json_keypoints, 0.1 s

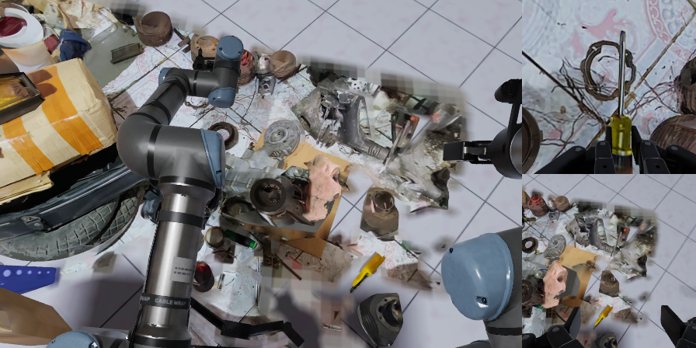R 373 -362 666, 44 -2 -90, 1 -100 3, 87. L 911 189 74, 25 21 -95, 96 6 26, 23. Camera 11 -25 1280, 43 3 -90, 8 -100 1
{"right": {"points": [319.5, -358.8, 773.6, 372.0, -308.0, 664.4, 373.1, -415.0, 667.6]}, "left": {"points": [881.1, 163.6, 187.4, 931.4, 190.2, 79.6, 889.7, 187.8, 68.2]}}

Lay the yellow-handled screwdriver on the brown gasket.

{"right": {"points": [319.5, -358.8, 773.6, 372.0, -308.0, 664.4, 373.1, -415.0, 667.7]}, "left": {"points": [887.3, 172.4, 173.7, 926.9, 198.6, 63.1, 907.8, 196.3, 57.5]}}
